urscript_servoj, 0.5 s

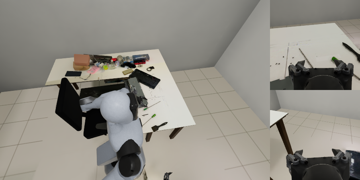R joints -117 72 71 135 23 -31 -37, 298 -346 116, 79 18 -58, 24 -97 3, 90. L joints 121 -71 -71 -136 -27 30 29, 291 324 117, 77 -23 -59, -27 -96 3, 90. Camera 6 -276 1192, 15 60 -79, 97 -24 0
servoj([-2.0455, 1.2576, 1.2478, 2.3501, 0.3997, -0.5435, -0.6386]) # right
rq_move(0) # right
servoj([2.1198, -1.2367, -1.2330, -2.3804, -0.4781, 0.5283, 0.5024]) # left
rq_move(0) # left

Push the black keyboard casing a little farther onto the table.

servoj([-1.9303, 1.1557, 1.1295, 2.3805, 0.4434, -0.6744, -0.4833]) # right
servoj([2.1545, -1.2074, -1.3424, -2.3060, -0.5551, 0.4797, 0.5473]) # left
rq_move(20) # left
